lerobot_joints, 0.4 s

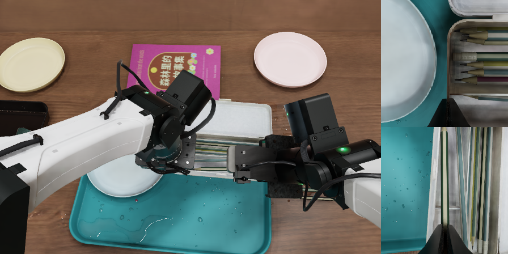R joints 18 79 44 -26 -18 -72, 284 -99 114, 33 44 -83, 93 0 37, 5. L joints -35 103 70 -47 -8 -31, 312 61 92, 23 1 -97, -6 -100 -3, 2. Camera 1 -14 729, 52 5 -85, 4 -100 -4
{"right_j1.pos": 18.0, "right_j2.pos": 78.9, "right_j3.pos": 43.6, "right_j4.pos": -26.3, "right_j5.pos": -18.4, "right_j6.pos": -71.9, "right_grip.pos": 5, "left_j1.pos": -35.2, "left_j2.pos": 102.8, "left_j3.pos": 70.2, "left_j4.pos": -46.7, "left_j5.pos": -8.4, "left_j6.pos": -30.6, "left_grip.pos": 2}

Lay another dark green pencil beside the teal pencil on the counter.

{"right_j1.pos": 8.3, "right_j2.pos": 92.5, "right_j3.pos": 65.3, "right_j4.pos": -48.4, "right_j5.pos": -29.8, "right_j6.pos": -77.9, "right_grip.pos": 1, "left_j1.pos": -35.2, "left_j2.pos": 102.8, "left_j3.pos": 70.2, "left_j4.pos": -46.7, "left_j5.pos": -8.4, "left_j6.pos": -30.6, "left_grip.pos": 0}
